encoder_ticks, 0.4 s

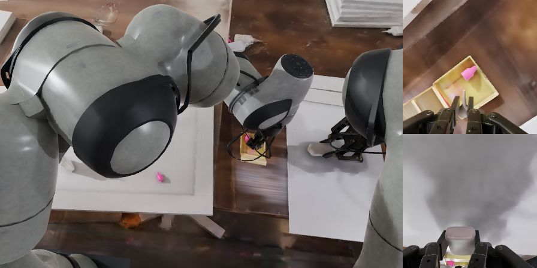R joints 22 36 -46 -127 62 106 14, 442 -353 33, -8 62 -78, -99 -13 0, 39. L joints -32 34 -14 -111 12 143 -106, 432 -151 37, 1 1 -100, 79 -61 0, 15. Camera 2 11 865, 47 1 -88, 11 -99 4
2295,2456,1521,607,2749,3258,2209,39,1682,2437,1891,787,2187,3679,840,15

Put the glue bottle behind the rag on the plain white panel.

2294,2463,1522,611,2753,3263,2206,61,1681,2446,1892,790,2185,3684,838,29
